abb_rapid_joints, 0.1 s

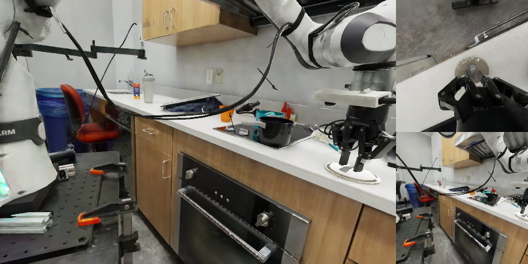R joints -18 54 3 -67 -3 120 -7, 732 -207 22, -1 0 -100, 12 99 0, 34. Camera 209 -476 201, 37 89 -26, 93 -36 6
MoveAbsJ [-17.9,54.2,3.1,-66.7,-3.1,120.5,-7.3], vmax, fine, tool0;
g_MoveTo 33.6;

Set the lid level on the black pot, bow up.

MoveAbsJ [-18.0,55.1,3.1,-65.4,-3.1,120.4,-7.1], vmax, fine, tool0;
